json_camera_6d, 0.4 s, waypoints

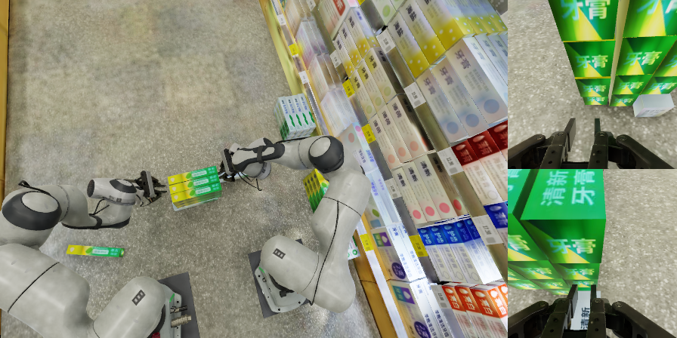R -177 34 1285, -70 40 60, -29 -92 28, 19. L -458 102 1252, 47 9 88, 28 92 -25, 27. Camera 1317, 13 -33 -94
{"right": {"position": [-0.177, 0.034, 1.285], "rotation": [-0.658, -0.026, -0.753, -0.286, -0.916, 0.281], "gripper": 0.019}, "left": {"position": [-0.458, 0.102, 1.252], "rotation": [0.835, -0.368, -0.409, 0.284, 0.925, -0.252], "gripper": 0.027}}

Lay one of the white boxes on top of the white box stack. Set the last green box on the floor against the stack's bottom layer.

{"right": {"position": [-0.156, 0.030, 1.289], "rotation": [-0.695, -0.008, -0.719, -0.284, -0.916, 0.284], "gripper": 0.028}, "left": {"position": [-0.503, 0.127, 1.200], "rotation": [0.810, -0.396, -0.433, 0.296, 0.913, -0.281], "gripper": 0.040}}
